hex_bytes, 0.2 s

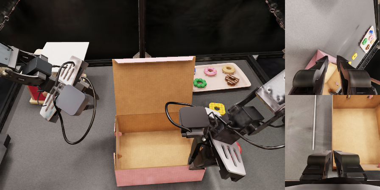R 109 459 263, -49 87 -5, -7 1 100, 3. L -124 414 416, 58 76 30, 49 -62 62, 15. Camera 530, 0 69 73, 100 0 0

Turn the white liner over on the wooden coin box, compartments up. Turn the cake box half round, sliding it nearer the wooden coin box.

800800800800800800FFF8438177C78348939AFBE7
